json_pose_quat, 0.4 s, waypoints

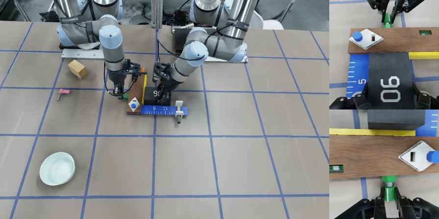R 359 -160 22, 14 -1 -99, 99 -5 14, 21. L 370 10 38, -2 -42 -91, -100 6 0, 71. Camera 891 -2 803, -51 5 -86, 1 100 5
{"right": {"position": [0.359, -0.160, 0.022], "rotation": [0.053, 0.722, 0.688, 0.048], "gripper": 0.021}, "left": {"position": [0.370, 0.010, 0.038], "rotation": [0.157, 0.671, -0.709, 0.149], "gripper": 0.071}}

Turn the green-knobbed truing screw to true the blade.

{"right": {"position": [0.362, -0.160, 0.024], "rotation": [-0.095, 0.720, 0.681, -0.088], "gripper": 0.000}, "left": {"position": [0.371, 0.010, 0.038], "gripper": 0.031}}
